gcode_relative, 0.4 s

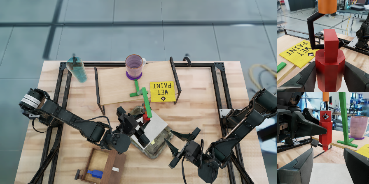R -123 -112 246, 63 78 0, 78 -63 0, 39. L -50 -14 250, 62 -75 -24, -77 -64 -2, 32. Camera -312 4 1072, 43 1 -91, 1 -100 -1

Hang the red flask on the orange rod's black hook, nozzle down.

T1 G91 G1 X0.0 Y0.0 Z0.0 A0.0 B0.0 C0.0 S40.3
T2 G91 G1 X2.0 Y1.1 Z-1.4 A0.0 B0.0 C0.0 S20.1
